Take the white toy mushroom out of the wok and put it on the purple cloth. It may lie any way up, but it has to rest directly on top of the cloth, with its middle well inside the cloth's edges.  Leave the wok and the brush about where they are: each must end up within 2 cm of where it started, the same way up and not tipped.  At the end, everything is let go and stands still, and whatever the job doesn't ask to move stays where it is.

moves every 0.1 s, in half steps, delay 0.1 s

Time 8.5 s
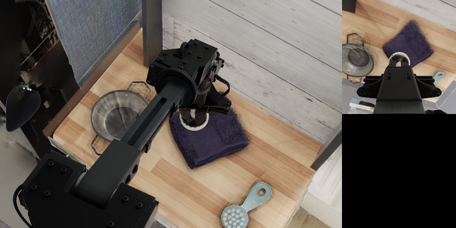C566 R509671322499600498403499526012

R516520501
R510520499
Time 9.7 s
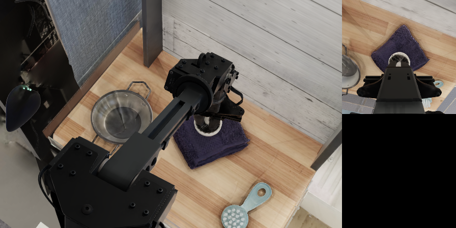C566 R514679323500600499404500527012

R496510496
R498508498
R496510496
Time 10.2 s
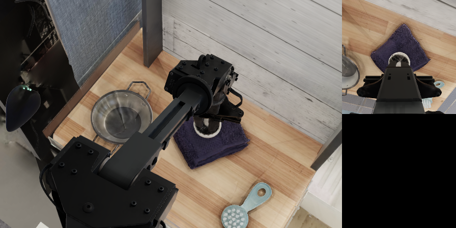C566 R514680323500600499404500527012

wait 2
R500500500500500500524
R500500500500500500524
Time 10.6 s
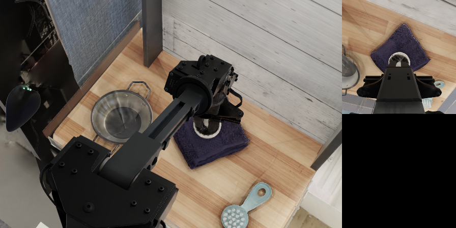C566 R514680323500600499404500527015

R500500500500500500518
hold
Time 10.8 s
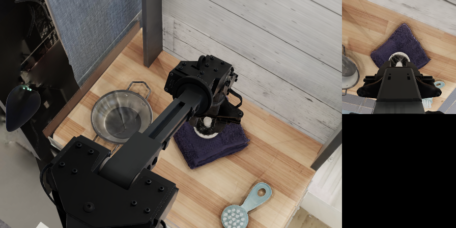C566 R514680323500600499404500526033

hold
hold
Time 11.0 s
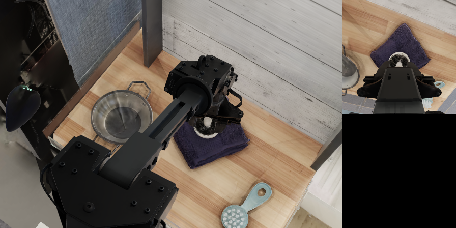C566 R514680323500600499404500526035

hold
R500478500500500500511
R500456500500500500511
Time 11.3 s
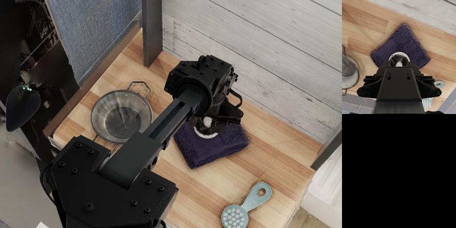C566 R514680323500600498404500526037

R495422490500500500516
R491392487504500500511
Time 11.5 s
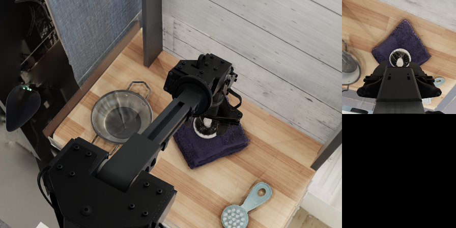C566 R513677321498600496404499526047

R497422494506502497506
R502464502506502495500
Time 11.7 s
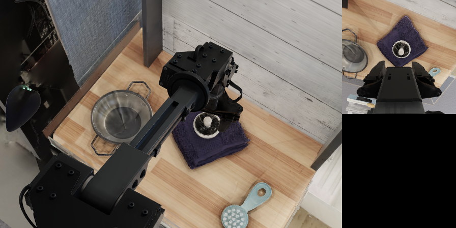C566 R512668320498600497404499526055

R502490502
R502494500
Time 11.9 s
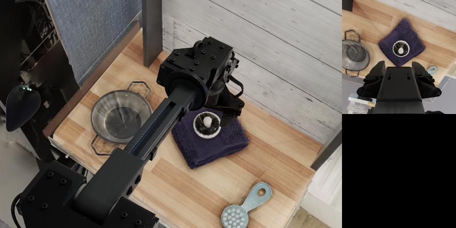C566 R512665320499600498404499526055

R500494500
R502494500
R502496500
R502496500
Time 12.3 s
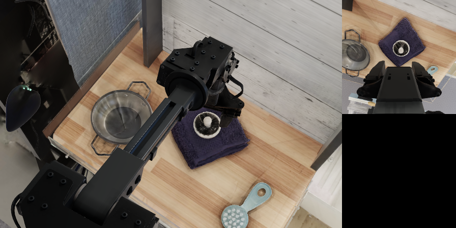C566 R512665320498600498404499526055

R500496502
hold
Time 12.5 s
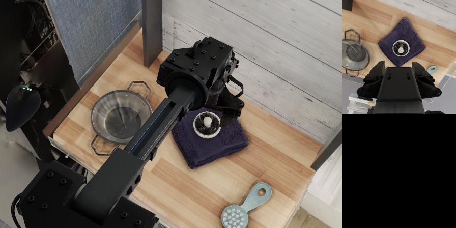C566 R512665320498600498404499527055

hold
hold
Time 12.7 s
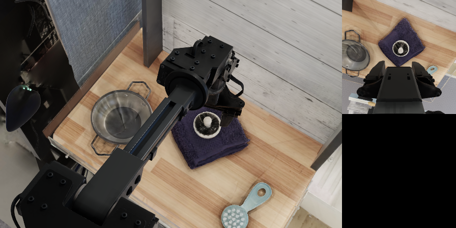C566 R512665320499600498404499527055

hold
hold
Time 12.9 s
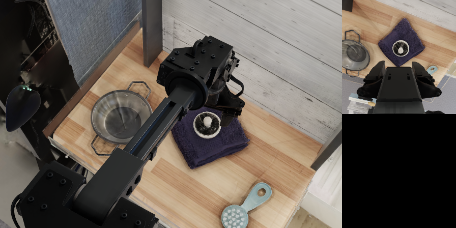C566 R512665320499600498404499527055

hold
hold
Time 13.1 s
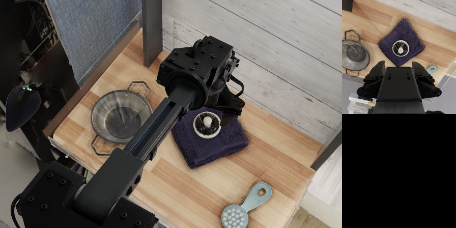C566 R512665320499600498404499527055

hold
hold
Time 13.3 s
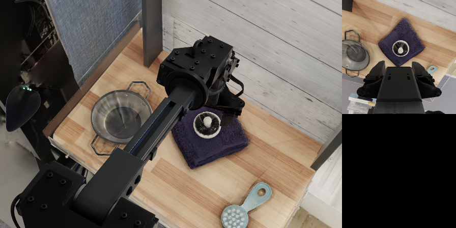C566 R512665320499600498404499527055

hold
hold
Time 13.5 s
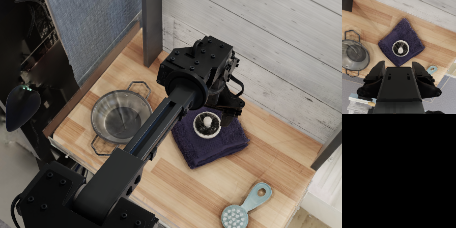C566 R512665320499600498404499527055

hold
hold
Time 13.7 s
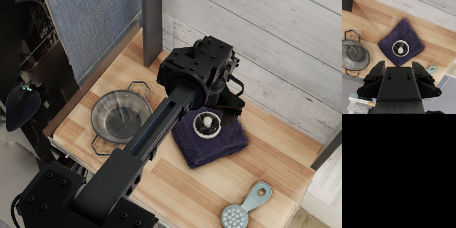C566 R512665320499600498404499527055

done
